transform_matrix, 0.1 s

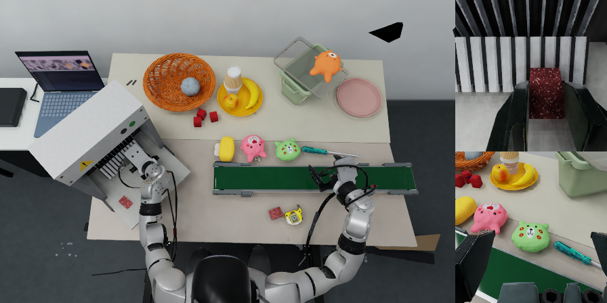R 351 -293 226, 84 34 -43, 38 -93 -1, 82. L 412 313 113, 58 63 -51, 73 -68 -1, 26. Camera 79 -5 1034, 36 0 -93, 0 -100 0
right matrix: 0.400 0.377 0.835 0.351 0.158 -0.926 0.343 -0.293 0.903 -0.005 -0.430 0.226; gripper: 0.082
left matrix: 0.351 0.735 0.581 0.412 0.373 -0.678 0.633 0.313 0.859 -0.006 -0.512 0.113; gripper: 0.026

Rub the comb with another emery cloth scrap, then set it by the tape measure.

left matrix: 0.358 0.733 0.579 0.386 0.368 -0.680 0.634 0.335 0.859 -0.014 -0.513 0.115; gripper: 0.000
